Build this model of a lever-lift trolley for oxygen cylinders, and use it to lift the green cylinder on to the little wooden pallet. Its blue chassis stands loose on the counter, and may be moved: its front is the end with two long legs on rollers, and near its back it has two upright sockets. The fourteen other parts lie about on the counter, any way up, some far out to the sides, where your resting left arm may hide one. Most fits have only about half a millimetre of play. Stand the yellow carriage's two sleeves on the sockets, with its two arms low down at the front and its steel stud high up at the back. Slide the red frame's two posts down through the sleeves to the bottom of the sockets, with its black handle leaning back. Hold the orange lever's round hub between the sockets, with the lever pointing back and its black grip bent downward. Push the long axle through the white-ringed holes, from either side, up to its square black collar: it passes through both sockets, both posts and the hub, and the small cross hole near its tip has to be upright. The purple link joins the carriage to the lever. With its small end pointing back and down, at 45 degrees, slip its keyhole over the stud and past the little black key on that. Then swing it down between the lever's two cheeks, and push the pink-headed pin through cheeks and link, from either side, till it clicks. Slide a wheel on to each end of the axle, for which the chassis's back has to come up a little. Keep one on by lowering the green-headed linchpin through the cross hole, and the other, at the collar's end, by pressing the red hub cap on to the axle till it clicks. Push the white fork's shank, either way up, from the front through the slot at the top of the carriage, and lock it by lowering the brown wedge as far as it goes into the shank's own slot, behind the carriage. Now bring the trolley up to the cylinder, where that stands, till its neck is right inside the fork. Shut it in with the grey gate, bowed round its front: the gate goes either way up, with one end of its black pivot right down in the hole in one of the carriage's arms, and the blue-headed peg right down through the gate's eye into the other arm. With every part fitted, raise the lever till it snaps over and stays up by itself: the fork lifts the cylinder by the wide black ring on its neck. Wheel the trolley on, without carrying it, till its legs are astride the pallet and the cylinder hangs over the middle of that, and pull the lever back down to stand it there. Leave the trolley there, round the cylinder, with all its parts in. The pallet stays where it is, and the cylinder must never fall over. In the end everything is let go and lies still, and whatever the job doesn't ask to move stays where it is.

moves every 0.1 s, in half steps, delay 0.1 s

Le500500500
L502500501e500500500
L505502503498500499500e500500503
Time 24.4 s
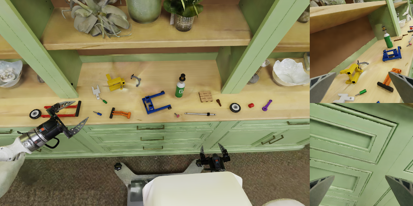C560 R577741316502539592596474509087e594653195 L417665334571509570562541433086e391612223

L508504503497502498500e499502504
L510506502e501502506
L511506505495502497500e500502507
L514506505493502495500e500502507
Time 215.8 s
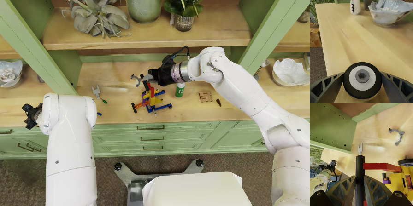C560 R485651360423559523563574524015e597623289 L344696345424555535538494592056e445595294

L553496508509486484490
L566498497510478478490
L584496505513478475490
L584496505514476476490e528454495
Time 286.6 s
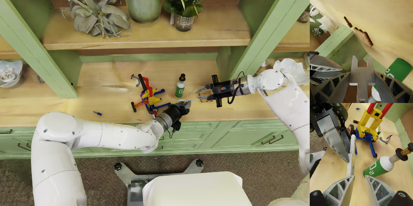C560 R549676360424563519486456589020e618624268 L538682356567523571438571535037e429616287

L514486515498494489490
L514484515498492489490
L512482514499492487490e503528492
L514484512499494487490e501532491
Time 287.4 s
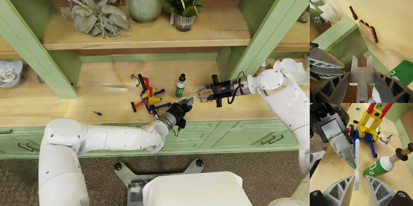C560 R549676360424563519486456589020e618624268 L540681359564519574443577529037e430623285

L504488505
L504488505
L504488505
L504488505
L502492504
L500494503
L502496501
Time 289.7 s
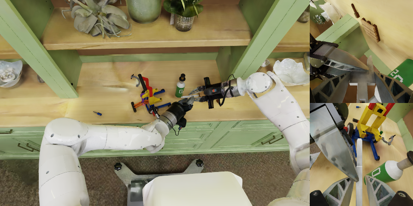C560 R541683362424562518486456589020e615627271 L541679360564518575444577530037e430623286

R494510501
R500506500498500499480
R502504501498500499480
R502504501498500499492
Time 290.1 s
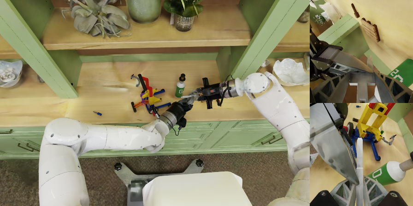C560 R540684362424562518485457589008e614628272 L541679360564518575444577530037e430623286

R503504500498500499493
R503504500500500500493
R503504500
R503504500
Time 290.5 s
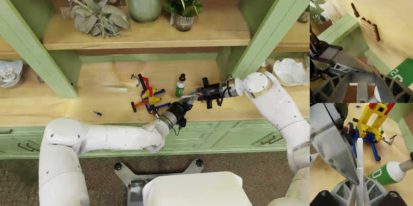C560 R540684362424562518485456589008e614628272 L541679360564518575444577529037e430623286

R503504500
R503504500
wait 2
L500500500500500500514
L500500500500500500511
L498500499500500500509
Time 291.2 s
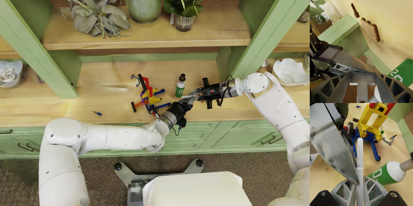C560 R541684362424562518485457589008e614628272 L541679360564518575444577530047e430623286

hold
L496502502
L496502502
L484498489
L473496476
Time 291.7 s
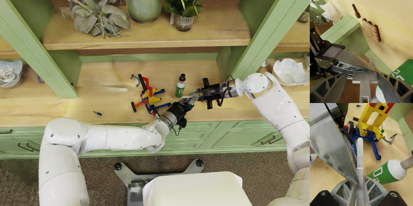C560 R540684362424562518485457589008e614628272 L541678359564517575444577530048e430622285

L479502478
L482504480
L478504482
L478506482e477506481
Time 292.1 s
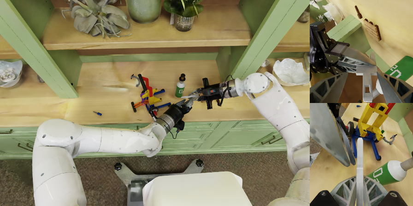C560 R540684362424562518485457589008e614628272 L538677355565517575445578530048e426621284

L481506485e478512482
L484504489
L487502491
L487502491
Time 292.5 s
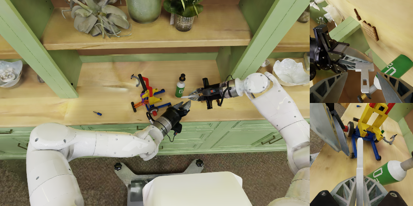C560 R540684362424562518485457589008e614628272 L535676352564517574444577530048e422622281

L485504490
L487508494e486510485
L492510497e491512489
L494506501
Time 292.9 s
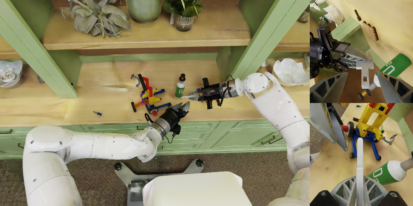C560 R540684362424562518485457589008e614628272 L533677350564518574444577530048e420622279

L496502502
L496504502
L497504500
L497504500
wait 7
L479494492508510510539
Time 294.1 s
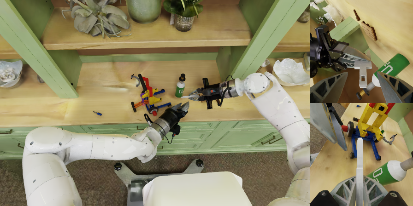C560 R540684362424562518485457589008e614628271 L533677350564518575444577530048e419622278

L458486483516518519539
R486474495510504500493 L441486486520520521525
R471448492518506498493 L444490483517520521507
R471454485516500499493 L455494491511512515500
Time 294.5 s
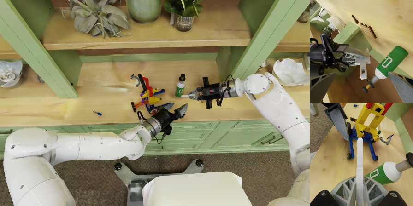C560 R539681362425562523488453587008e616627269 L526674347571518568440567545086e412616274

R468456483519502501493 L460492487512512514500
R466450486527506499493 L456490479515518517500
R468458483520502499493 L460492487511514515500
R467464484522504500493 L456488489513514516500
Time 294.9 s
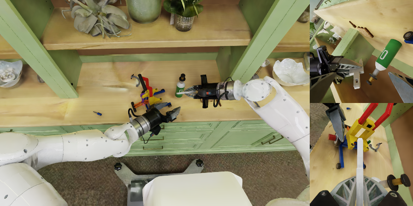C560 R533671361426558535490440579008e622624262 L518671345576520562439555557086e406609268

R467462492532508500493 L450488480516522519500
R460466484534506500493 L431484486520522521500
R461472485533506498493 L422484492520522524500
R475486487517502500493 L450490499510512514500
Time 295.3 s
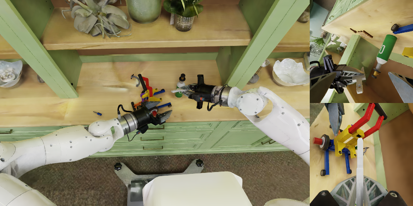C560 R527663361429548552495423564008e625622257 L508668340583524551444539573086e400603261

R476492488517502500493 L449492506510510514500
R476488500530506499493 L442496499513522519500
R466494496532506500493 L430496527517522524500e500470500
R468502500530508502493 L436504543516520526500e513470524
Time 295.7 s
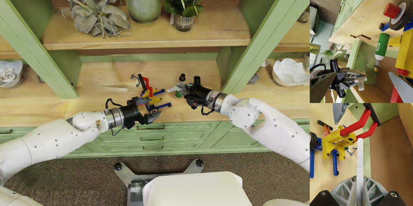C560 R523659361432537563496412547008e626623254 L497666341585530543450525583086e397599256

R476508500523506502493 L451510553515520527500
R481512499514502500493 L460518560512520528500
R490508500509502501493 L477512543507514517500
R494508505509502501493 L480508547507510517500
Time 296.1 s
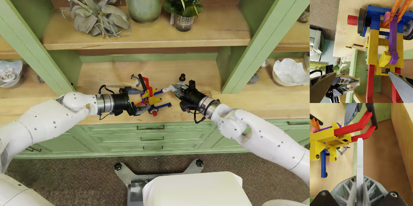C560 R518659363435525571499405532008e624628254 L487668352584542534460508591086e402594264

R493508507511502498493 L475518553507514522500
R494508505508502499493 L477512550509512518500
R493512510512504501493e486528500 L492506526506504509500
R495518518514506500493e480536501 L500504503
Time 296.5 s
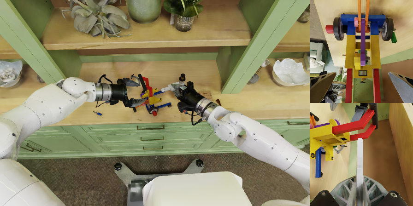C560 R517660365436518575499403522008e621632255 L483670361581549531465500594086e407593270

R493524520514504500493
R495520521516504501493
R494530525514504500493
R493538531514504500493
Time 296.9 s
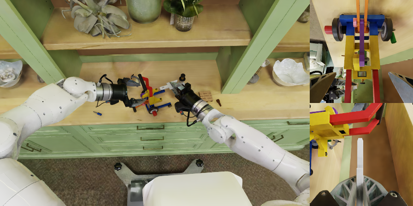C560 R516663370438508578500401510008e616639256 L483670360581549531465500594086e407593271

R494538533513504499493
R497532529513504499493
R497522522510504500493
R487516508
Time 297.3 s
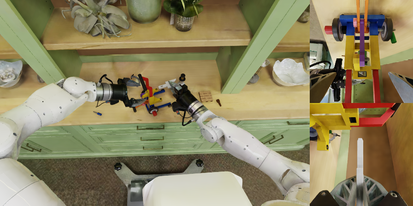C560 R515669375440501580500400501008e611644258 L483670360581550530465500594086e407593271

R481506499
R481502496
R485504497
R485504497
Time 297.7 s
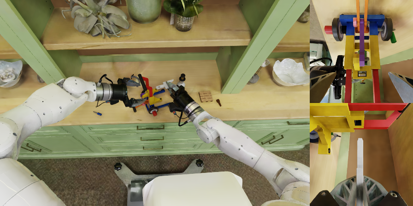C560 R512670375441501581500400500008e608646259 L483670360581550530465499594086e407593271

R486504495
R486504495502500501493
R488502496
R494504498
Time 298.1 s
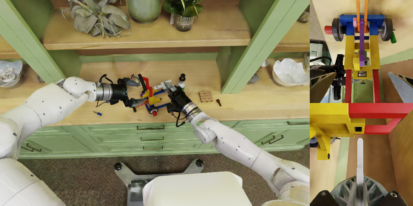C560 R509670375441500581500400500008e607647260 L483670360581550530465499594086e407593271

hold
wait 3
L514510505
L525518510
L527518507
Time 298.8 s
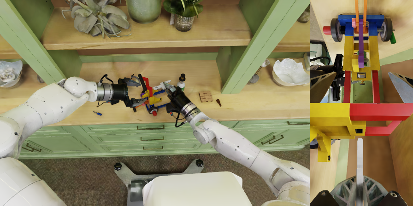C560 R509671375441499581500400500008e607648260 L485672361581550530465499594086e408594272

L523512509
L522506510
L520504509
L519502508
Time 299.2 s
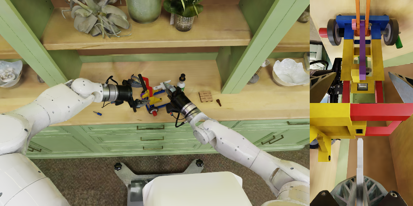C560 R509671375441500581500400500008e607648260 L489675362581551530465500594086e411595275

L513498506
L513498506
L516500509
L519500508
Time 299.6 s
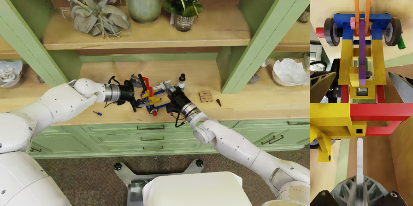C560 R509671375441500581500400500008e607648260 L490677363581551530465500594086e412596276

L514498505
L507494505501500498460
L505494503500500497460
L505494503500500497460
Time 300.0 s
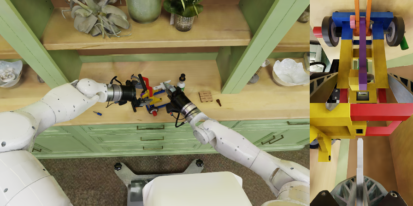C560 R509671375441500581500400500008e607648260 L491677363581550530465500594071e413596277

L505494503501500498460
L506494502501502498460
L506494502501502498460
L505494503
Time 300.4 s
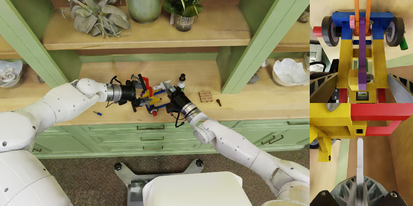C560 R509671375441500581500400500008e607648260 L491677363581550530466500594071e413596277

L505494503
L506494502
L506494502
L506494502
L506494502
L506494502
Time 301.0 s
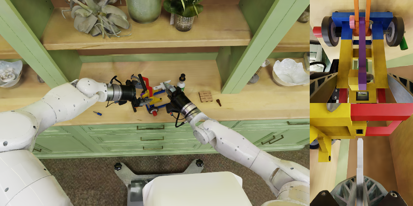C560 R509671375441500581500400500008e607648260 L492677363581550530466500594071e413596277

L503494502
L503496502
L502496501
hold
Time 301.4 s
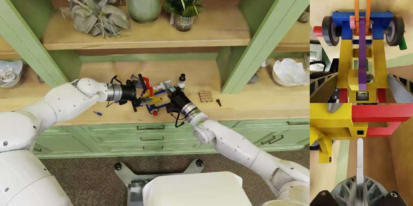C560 R509671375441500581500400500008e607648260 L492677364581550530466500594071e413597277

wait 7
R494498498500498497493
R489498495
R491494496
R495496497
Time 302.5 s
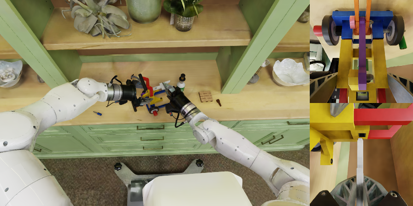C560 R508671374441501580499400500008e607648260 L492677364582550530466500594071e413597277

R498496499
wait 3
R497496498
R492496494498498499493
R489498495
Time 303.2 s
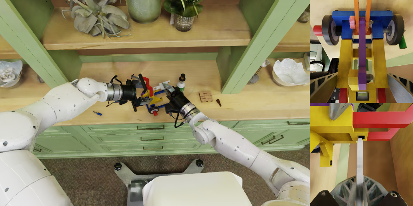C560 R507671374440501580499400500008e607648260 L492677364582550530466500594071e413597277

R488496496
R486498495
R485498494
R485500494
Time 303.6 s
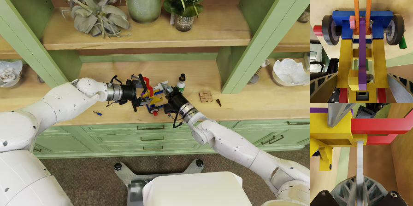C560 R505670373440502580498400501008e606648260 L492676364582550530466500594071e413597277

R483500493
R489500495
R495500497
hold
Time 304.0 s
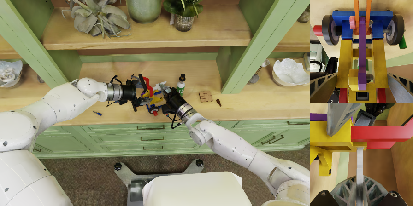C560 R504670372440502580498400501008e605648261 L492676364582550530466500594071e413597277

R497500498
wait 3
R491500496
R485500494
R481500492
R483500493
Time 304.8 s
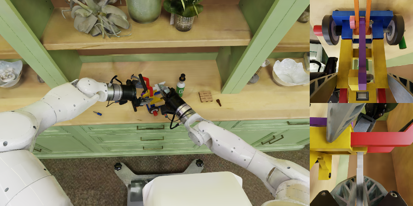C560 R502670372440502580498400501008e604649261 L492676364582550530466500594071e413597277

R489500495
R491500496
R487500494
R487500494
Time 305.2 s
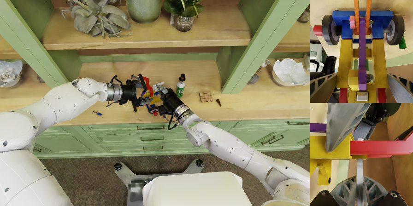C560 R499670371440502580498400501008e603650261 L492676364582550530466500594071e413597277

R487500494
R486500495
R489500495
R495500497
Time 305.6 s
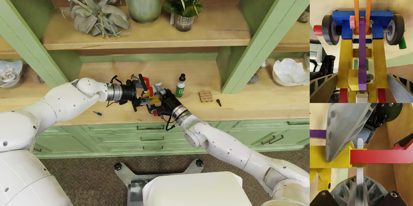C560 R497670370440502580498400501008e602650261 L492676364582550530466500594071e413597277

hold
hold
R498500499500500500514 L500500500500498500517
R498500499500500500508 L500500500500498500517
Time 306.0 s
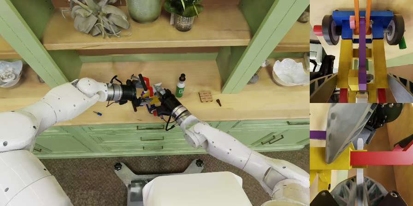C560 R497670370440502580498400501009e602650261 L492676364582550530466500594071e413596277

L501502498499500502514
R505502503 L501504496
R505502503 L501504496
R505502503 L499506494
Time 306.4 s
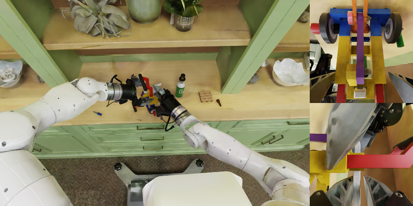C560 R496670369440501580498400501016e602650261 L492676364581550531465499594086e413596277

R505502503 L500506493
R512500494 L491500489
R519500484 L480494486
R515498486 L481498489
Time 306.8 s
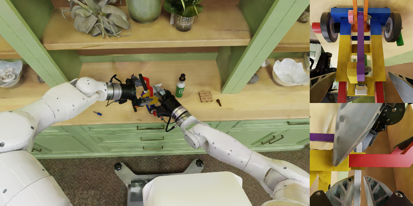C560 R498670368440502580498400501016e603650260 L491674364581549531465499594086e412596276

R511498488 L485504487
R512496489 L484506484
R512498489 L481506485
R511498491 L483506486
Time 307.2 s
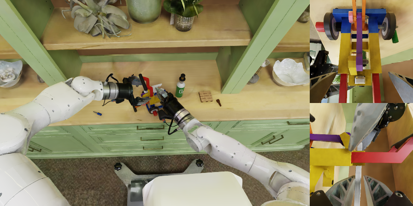C560 R500670365440502580498400501016e606649258 L488672363581549531465499594086e410595274

R511498491 L486506485
R511498491 L486506485
R511498491 L486508485
R508498496 L489510488
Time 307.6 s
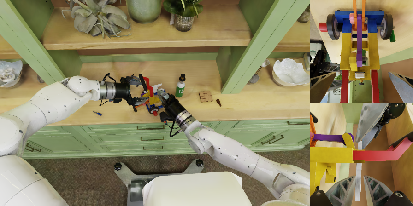C560 R502670363440502580498400501016e608648257 L486670362581549531465499594086e409594273

R504498501 L494512488
R502496501 L495514489
R502498501 L497514491
L497514491
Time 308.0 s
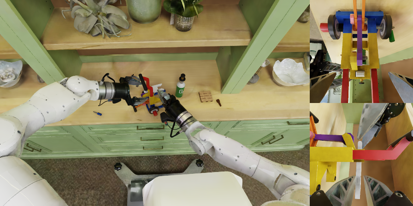C560 R502670363440502580498400501016e608648256 L486670362581549531465499594086e409594272

L497514491
L497514491
L497514491
L497514491
L499510492
L499508494
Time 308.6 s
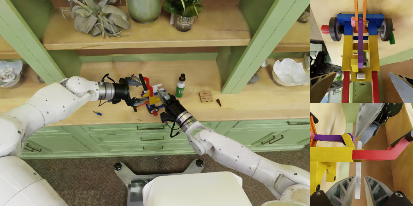C560 R502670363440502580498400501016e608648256 L485671362581550531465500594086e409594272

L500504497
L500504497
L500504497
L500504497
L500504497
L498504499
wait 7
R527498497493504510513
